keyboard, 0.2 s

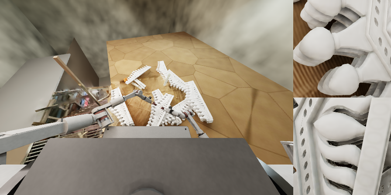R 198 841 435, -24 78 58, 85 45 -26, 78. L 82 848 513, 61 79 6, 64 -44 -63, 78. Base. Camera 948, 0 81 59, 100 0 0

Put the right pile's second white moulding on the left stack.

R> a1 f8 L> d3 f11 s3 e1
